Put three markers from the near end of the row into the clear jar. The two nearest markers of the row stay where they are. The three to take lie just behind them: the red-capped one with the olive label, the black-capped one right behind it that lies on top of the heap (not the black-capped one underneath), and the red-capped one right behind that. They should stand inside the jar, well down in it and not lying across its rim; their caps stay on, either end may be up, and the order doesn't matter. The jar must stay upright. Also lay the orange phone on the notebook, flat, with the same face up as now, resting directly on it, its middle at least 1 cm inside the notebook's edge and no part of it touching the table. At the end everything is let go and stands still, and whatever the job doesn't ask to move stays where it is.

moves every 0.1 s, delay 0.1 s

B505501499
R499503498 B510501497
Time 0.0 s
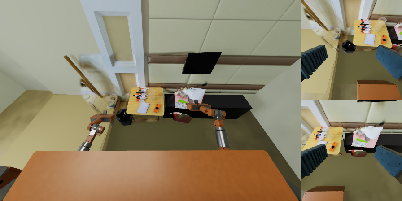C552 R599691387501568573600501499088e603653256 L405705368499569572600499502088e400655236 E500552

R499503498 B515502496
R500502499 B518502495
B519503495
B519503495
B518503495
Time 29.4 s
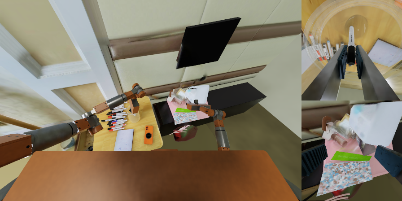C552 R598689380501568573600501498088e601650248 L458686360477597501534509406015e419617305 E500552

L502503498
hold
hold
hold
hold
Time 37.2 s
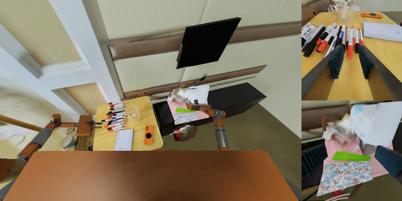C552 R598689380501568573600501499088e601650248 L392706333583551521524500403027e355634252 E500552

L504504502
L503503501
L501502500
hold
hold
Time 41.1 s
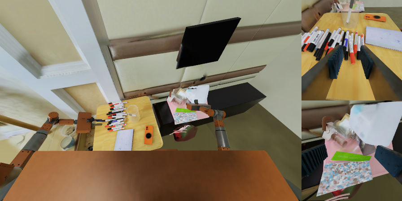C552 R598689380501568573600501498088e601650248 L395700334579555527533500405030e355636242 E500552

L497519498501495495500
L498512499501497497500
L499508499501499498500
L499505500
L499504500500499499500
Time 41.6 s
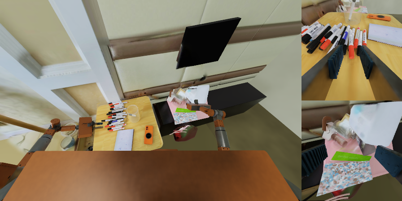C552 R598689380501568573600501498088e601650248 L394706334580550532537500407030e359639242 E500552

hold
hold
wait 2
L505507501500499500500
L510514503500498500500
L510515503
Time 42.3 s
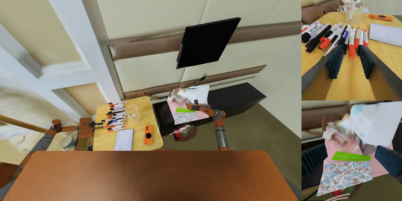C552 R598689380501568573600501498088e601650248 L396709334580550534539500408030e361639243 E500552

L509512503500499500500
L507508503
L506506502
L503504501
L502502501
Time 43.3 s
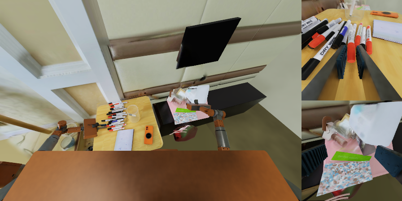C552 R598689380501568573600501498088e601650248 L399714335580550535540499408015e364641245 E500552

L501500500500500500490
L500500500500500500494
L500500500500500500494
L500488500500500500494
L500476500
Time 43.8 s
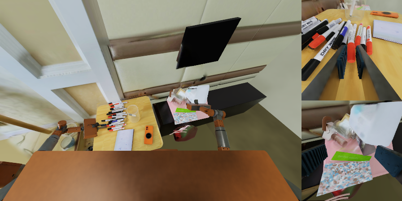C552 R598689380501568573600501498088e601650248 L399713336580550535540500408015e364641244 E500552

L499471499499500503490
L499469499498500505490
L499463498497500508490
L499459498496500510490
L500464499496501509490
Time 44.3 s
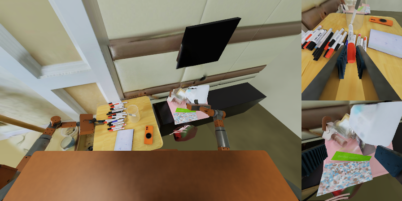C552 R598689380501568573600501498088e601650248 L399692336573559533541500409015e358639236 E500552

L499471499497501508490
L499485500499500504490
L500496500
hold
hold
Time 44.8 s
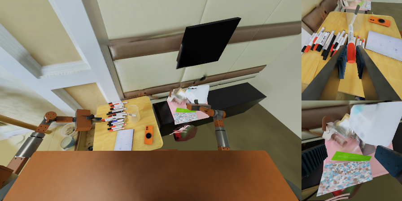C552 R598689380501568573600501498088e601650248 L399685336569565531540500408015e353635237 E500552

hold
L505486503498501506490
L511471506496503511490
L516460509495505514490
L517456512495505515490
L520456514496504516490
L522458514495504516490
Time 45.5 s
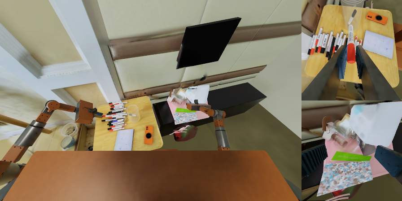C552 R598689380501568573600501498088e601650248 L406669339554582520535499406015e350630252 E500552

L527461515495504516490
L532464516496503516490
L538468516495502516490
L542471517495502516490
L548476518495501515490
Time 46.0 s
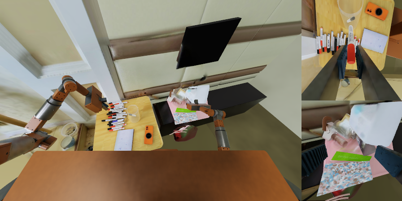C552 R598689380501568573600501498088e601650248 L423650346524597506530498405015e365618288 E500552

L553480518495501515490
L552483516495501514490
L549486514496500513490
L536490510497500510490
L525493507498500506490
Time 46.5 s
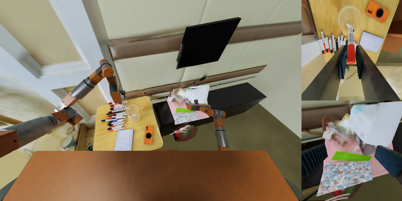C552 R598689380501568573600501498088e601650248 L446644352501600497530497405015e391607311 E500552

L515496505499500504490
L509498503
L506499502499500502490
L503499501
L502499501
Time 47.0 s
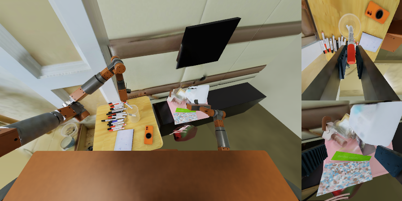C552 R598689380501568573600501498088e601650248 L452642354495600495531497405014e401603315 E500552

hold
hold
hold
L505516500498500502490
L509532501496501504490
L513544501494502505490
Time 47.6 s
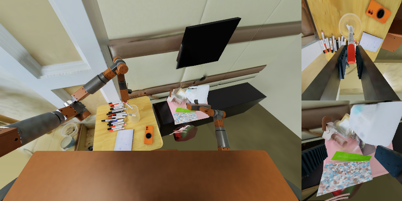C552 R598689380501568573600501498088e601650248 L453646355492599493531496405014e404603315 E500552

L516551502493502506490
L514552501494501505490
L510550500496501503490e529514490
L504547499e522518487
L503544497
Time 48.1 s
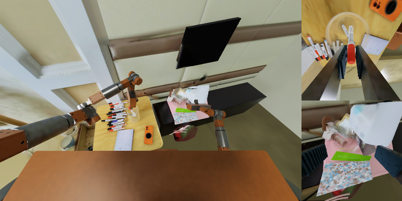C552 R598689380501568573600501498088e601650248 L459672356484598485529490405014e417607312 E500552

L501533498
L500523498
L500515499
L499510499e508507494
L500506500500500500514e508506494
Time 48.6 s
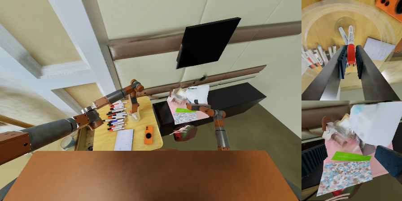C552 R598689380501568573600501498088e601650248 L460685356484598484529489405014e420611309 E500552

L502504498499500500506
hold
hold
hold
hold
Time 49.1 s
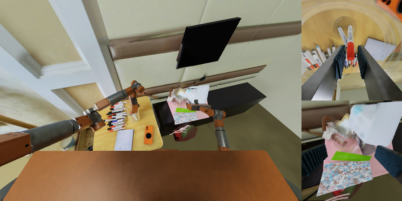C552 R598689380501568573600501498088e601650248 L460687355484597483529488405020e422613308 E500552

L500483501
L500467500
L495456499502500497500
L489451495503501494500
L473473486507502487500
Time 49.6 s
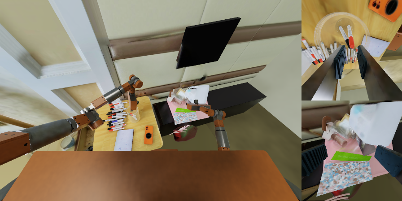C552 R598689380501568573600501498088e601650248 L459672355487598485528489405020e416613307 E500552

L461496479510503481500
L453514473509503480500
L457519475510504479500
L465532479508503482500e444534436
L473543483506502484500e460528437
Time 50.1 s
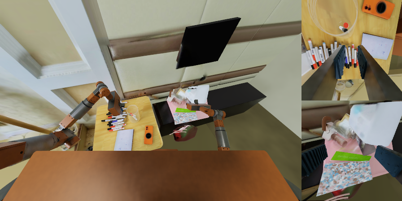C552 R597689380501568573600501499088e601650248 L440672345522598502519498402020e383630287 E500552

L486551488503501487500
L493555493501500491500
L500553496501500492500
L501550497500499493500
L501537497500499495500
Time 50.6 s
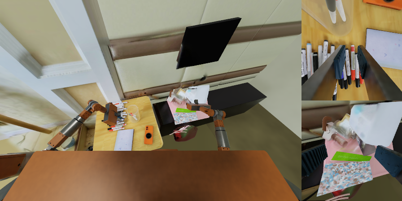C552 R598689380501568573600501498088e601650248 L436698342542590508517501401020e373640266 E500552

L501525498500500497500
L501516499
L500511500500500498500
L501507500
L500505499
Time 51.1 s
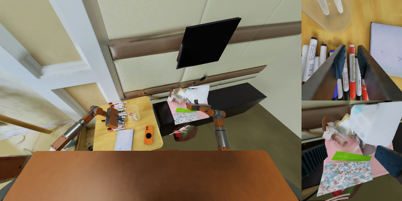C552 R598689380501568573600501498088e601650248 L436709342546588508517500401020e375642262 E500552

hold
hold
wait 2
L504508501
L508516502
L509517501
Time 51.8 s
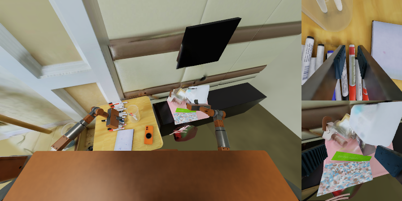C552 R598689380501568573600501498088e601650248 L437712342547588508518500402020e376642262 E500552

L509515501
L507512501
L505509501
L503506501
L502504500
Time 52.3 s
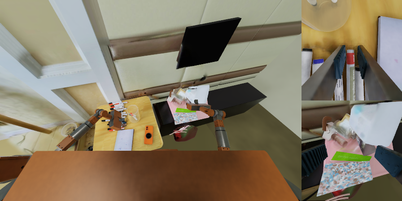C552 R598689380501568573600501498088e601650248 L441719342547588508518500402020e380643263 E500552

L501502500500500500492
L501500500500500500492
L500500500500500500489
L500500500500500500491
L500500500500500500492
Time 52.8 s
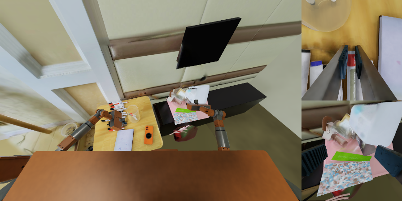C552 R598689380501568573600501498088e601650248 L441720342547588508518500402012e381643263 E500552

L500500500500500500495
L500500500500500500495
hold
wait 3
L498493500
L498485500
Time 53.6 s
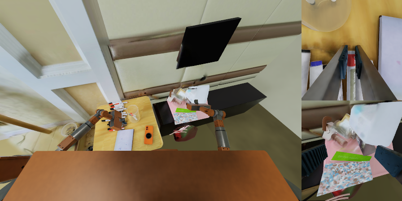C552 R598689380501568573600501498088e601650248 L442718342547588508517500402012e379643262 E500552

L489488499500500499490
L481493497501500497490
L474498496501500496490
L472502495500500496490
L476502497501499497490
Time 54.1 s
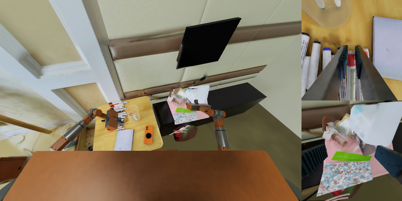C552 R598689380501568573600501498088e601650248 L434714341551585509517500401012e374642260 E500552

L482502497
L488502497500500499490
L492501499
L495501499500500499514
L497501499500500499510
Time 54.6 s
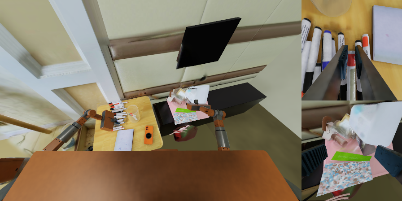C552 R598689380501568573600501498088e601650248 L427715340554584510517500402014e369641257 E500552

L498501500500500500507
hold
hold
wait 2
L488489498500500498505
L476479496500500497505
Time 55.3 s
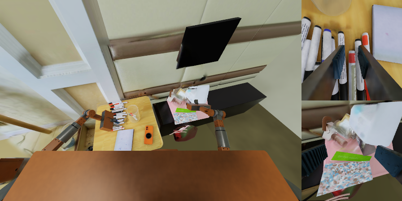C552 R598689380501568573600501498088e601650248 L426714339555583509517500402023e367640257 E500552

L463485495502500492500
L458493493503500486500
L453497492503499484500
L455497493503499483500
L457497494502499484500
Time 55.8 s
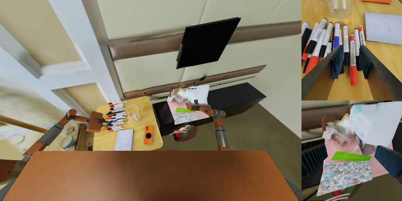C552 R598689380501568573600501498088e601650248 L404708335574566513517500401027e357635254 E500552

L459498494502499485500
L471501498502499488500
L484506501502499491500
L496506502501500495500
L502505503
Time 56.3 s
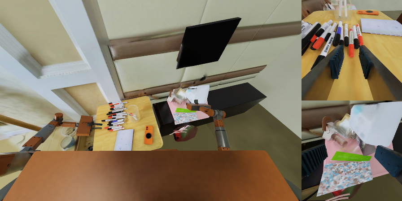C552 R598689380501568573600501498088e601650248 L391710333585551515517500402027e356631262 E500552

L503504502
L502503501
L501502500
hold
hold
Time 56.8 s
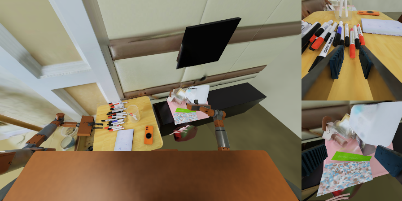C552 R598689380501568573600501498088e601650248 L392711333586549515517500401027e357631265 E500552

hold
L505507500500499500500
L510514500
L512514500
L510511501500499500500
L507508501e506503501
L505506500
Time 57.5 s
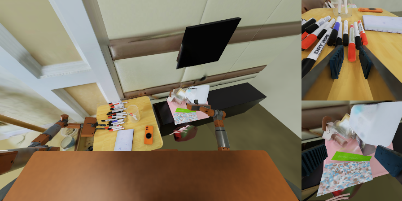C552 R598689380501568573600501498088e601650248 L397717333585550516518499402027e361632267 E500552

L504504501
L503502501
L501501500500500500492
L500500500500500500492
L500500500500500500486
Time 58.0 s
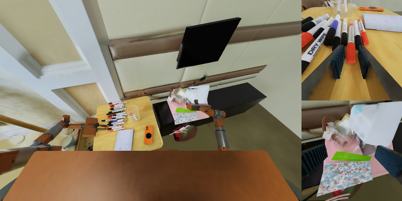C552 R598689380501568573600501498088e601650248 L398718334585550516519499402019e362632268 E500552

L500501500500500500488
L500500500500500500490
L500500500500500500494
L500501500500500500494
L500488500500500500494
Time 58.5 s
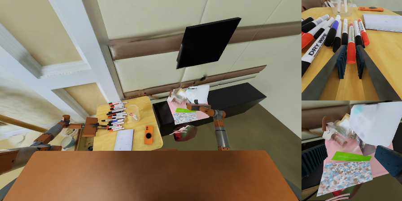C552 R598689380501568573600501498088e601650248 L398718334585550516519500402015e361632266 E500552

L500476500
L498471497500500503490
L498469498499500505490
L499464497498500508490
L499460498498500511490
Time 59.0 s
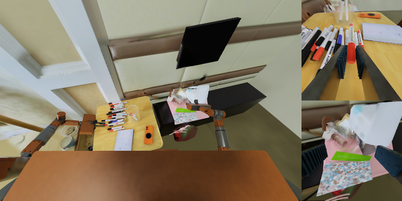C552 R598689380501568573600501498088e601650248 L398704335583554516519500402015e355633254 E500552

L499465497499501510490
L499471497499501508490
L498485499499500505490e496498496
L499497500e503502499
hold
